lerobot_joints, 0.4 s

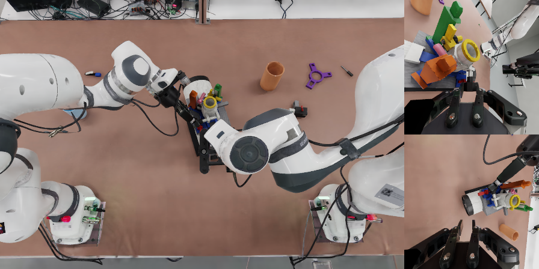R joints -25 36 113 -133 -55 104 26, 148 -70 278, 33 0 -94, 94 1 33, 26. L joints -78 7 34 -131 -70 120 64, 267 43 224, -44 -65 -62, -67 -23 71, 32. Camera -87 14 1038, 35 0 -94, -1 -100 0
{"right_j1.pos": -24.5, "right_j2.pos": 36.0, "right_j3.pos": 113.5, "right_j4.pos": -133.2, "right_j5.pos": -55.5, "right_j6.pos": 104.4, "right_j7.pos": 26.4, "right_grip.pos": 30, "left_j1.pos": -77.7, "left_j2.pos": 7.2, "left_j3.pos": 33.9, "left_j4.pos": -131.2, "left_j5.pos": -70.1, "left_j6.pos": 119.6, "left_j7.pos": 64.1, "left_grip.pos": 37}

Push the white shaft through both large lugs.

{"right_j1.pos": -24.5, "right_j2.pos": 36.0, "right_j3.pos": 113.5, "right_j4.pos": -133.2, "right_j5.pos": -55.5, "right_j6.pos": 104.4, "right_j7.pos": 26.4, "right_grip.pos": 30, "left_j1.pos": -78.2, "left_j2.pos": 9.4, "left_j3.pos": 33.6, "left_j4.pos": -128.8, "left_j5.pos": -71.8, "left_j6.pos": 119.8, "left_j7.pos": 63.7, "left_grip.pos": 0}
